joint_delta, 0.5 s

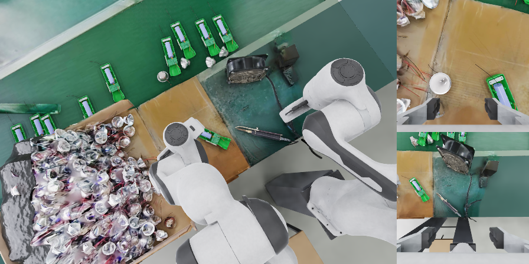R joints -1 -38 -1 -159 0 120 45, 325 -205 296, -3 0 -100, -1 -100 0, 78. L joints 2 15 -4 -148 4 163 27, 444 182 74, 1 0 -100, 22 -97 0, 66. Camera 295 186 1248, 13 -7 -99, -51 -86 -1

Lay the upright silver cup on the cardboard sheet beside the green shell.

R500500500500500500500501 L560516488518501491638501
